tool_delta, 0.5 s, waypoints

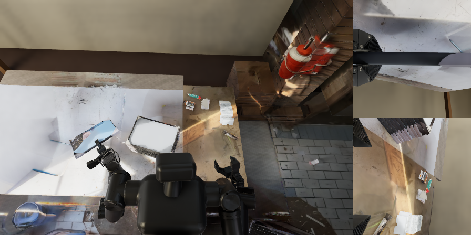R 336 1272 361, -21 55 81, 97 -1 26, 103. L -561 1355 500, -57 45 69, -26 -89 36, 19. Camera 1538, 2 88 47, 100 -2 0

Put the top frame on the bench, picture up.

L500442533503499498481
